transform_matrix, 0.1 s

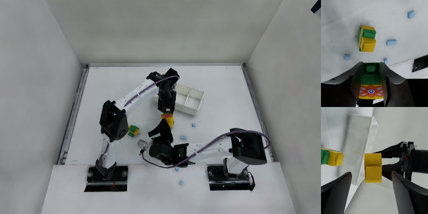R 198 18 161, 91 29 -30, 26 18 95, 68. L 284 -8 150, 9 -25 -96, -18 -95 24, 31. Camera -179 38 963, 52 0 -86, -1 -100 0
right matrix: -0.331 0.257 0.908 0.198 0.939 0.184 0.290 0.018 -0.092 0.949 -0.302 0.161; gripper: 0.068
left matrix: 0.979 -0.184 0.087 0.284 -0.157 -0.954 -0.254 -0.008 0.130 0.235 -0.963 0.150; gripper: 0.031

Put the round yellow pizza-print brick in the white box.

right matrix: -0.337 0.250 0.908 0.208 0.937 0.185 0.297 0.019 -0.094 0.950 -0.296 0.163
left gripper: 0.000
